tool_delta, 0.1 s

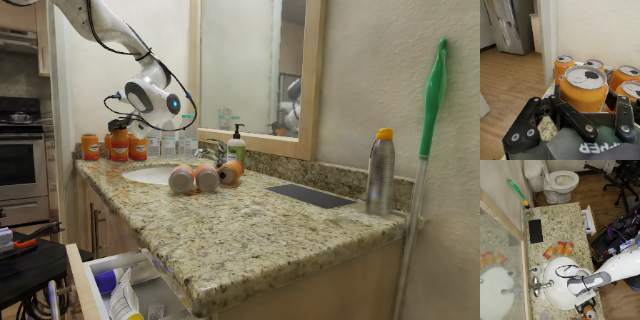R -481 63 1181, -78 28 57, 59 0 81, 65. Camera 211, 0 15 99, 100 -3 0

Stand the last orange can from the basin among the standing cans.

R475501507500500500460
